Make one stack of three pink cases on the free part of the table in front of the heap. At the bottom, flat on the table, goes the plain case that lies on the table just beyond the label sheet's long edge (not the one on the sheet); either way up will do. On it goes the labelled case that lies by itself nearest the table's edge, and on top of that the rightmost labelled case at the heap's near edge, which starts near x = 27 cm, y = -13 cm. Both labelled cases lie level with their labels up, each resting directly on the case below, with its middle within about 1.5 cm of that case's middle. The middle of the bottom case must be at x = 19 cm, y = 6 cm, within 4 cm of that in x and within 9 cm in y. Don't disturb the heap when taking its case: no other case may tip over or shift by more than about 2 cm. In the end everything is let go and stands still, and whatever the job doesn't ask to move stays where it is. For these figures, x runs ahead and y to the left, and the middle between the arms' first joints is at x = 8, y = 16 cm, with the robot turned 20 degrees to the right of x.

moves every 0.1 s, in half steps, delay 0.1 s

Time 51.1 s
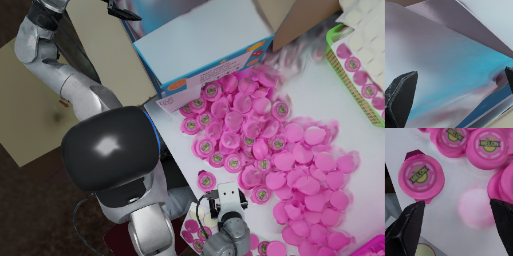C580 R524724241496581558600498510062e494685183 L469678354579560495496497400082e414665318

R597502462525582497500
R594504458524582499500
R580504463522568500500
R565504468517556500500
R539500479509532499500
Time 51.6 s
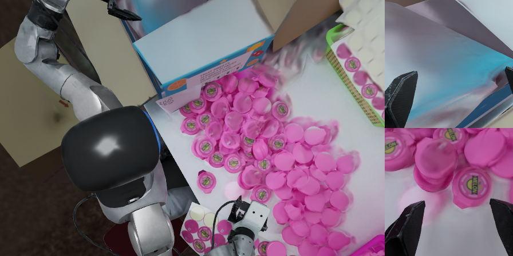C580 R542726234533570564589500454062e487694186 L469678354579560495496497400082e414665318

R517498490504514500500
R506496496
R503494499
R502492501
R502492501
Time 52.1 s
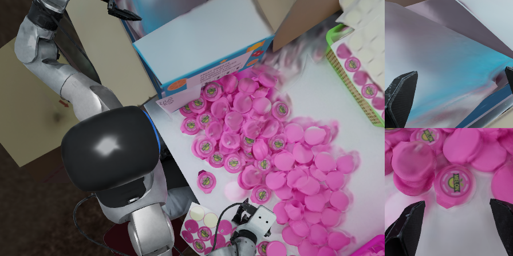C580 R546727232539568562584502445062e486696188 L469678354579560495496497400082e414665318

R502494501
hold
hold
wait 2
R499514502
R501528503500496500500
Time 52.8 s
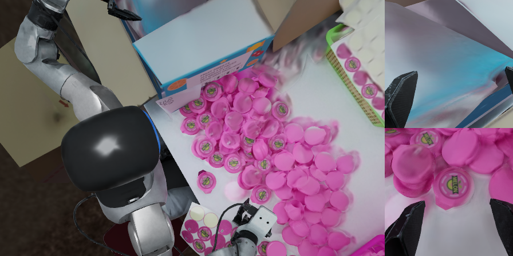C580 R546726232539568562584501445062e486696188 L469678354579560495496497400082e414665318

R500542504
R500546504497494501500
R501538513
R506532517
R507522520
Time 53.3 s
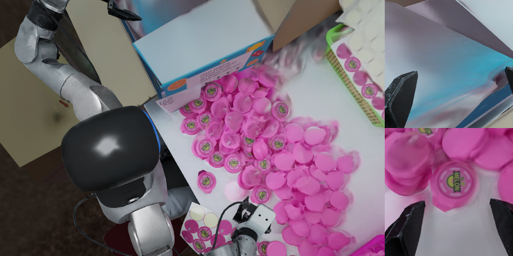C580 R547732233538567564585501448062e487697189 L469678354579560495496497400082e414665318

R508516518
R505512515
R501512509
R499510504
R497508501
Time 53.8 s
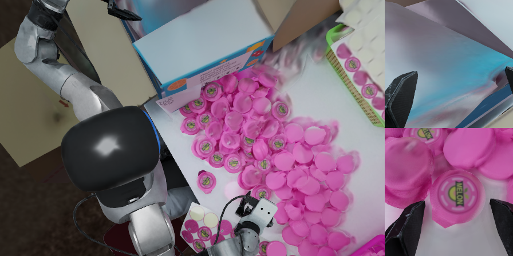C580 R549734237537567564586501449062e489699191 L469678354579560495496497400082e414665318

R497506501
R497506501
R497506501
R499504502
hold
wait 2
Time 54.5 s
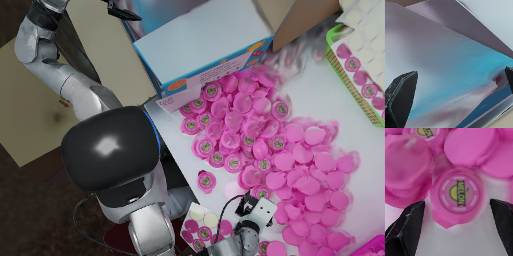C580 R548735237537568563586501449062e489699192 L469678354579560495496497400082e414665318

hold
R500500500500500500483
R500500500500500500483
R500500500500500500490
R500500500500500500493
R500500500500500500493
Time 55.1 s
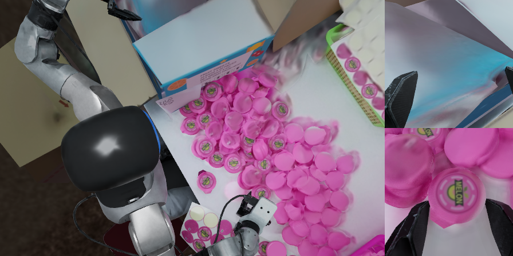C580 R548735237537568563586501448052e489699191 L469678354579560495496497400082e414665318

R500500500500500500493
R492494493
R486490488
R480466481500490500490
R480444479500482500490
R463428491503466499490
R443428503504456500490
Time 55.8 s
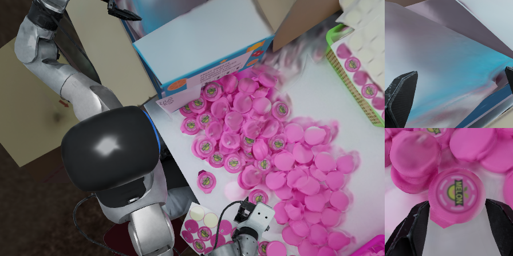C580 R545730233532569564589501454052e487695188 L469678354579560495496497400082e414665318

R423446521505448498490
R416462533503446497490
R408480541503444497490
R405488544503444499490
R401498542502444501490
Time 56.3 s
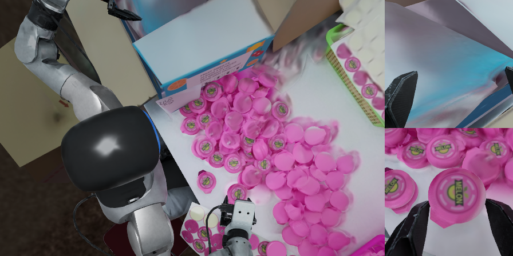C580 R528721238506568573599501490052e485689183 L469678354579560495496497400082e414665318

R401502538500444500490
R418510527500462500490
R437514518500482500490
R464510509
R483502506
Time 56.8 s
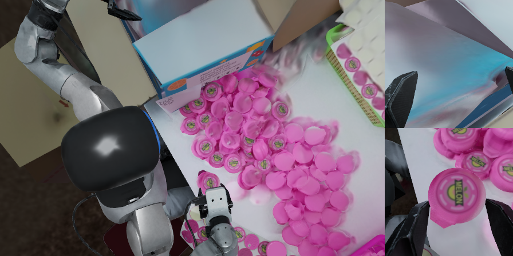C580 R511722245486568572598501518052e483688182 L469678354579560495496497400082e414665318

R495500502
R496500500
R496502500
R496502500
R496502500
hold
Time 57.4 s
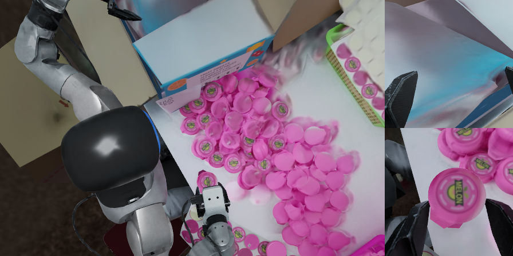C580 R510723245486568572598501518052e482688182 L469678354579560495496497400082e414665318

hold
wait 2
R500510500
R502520501
R503524499
R503522499
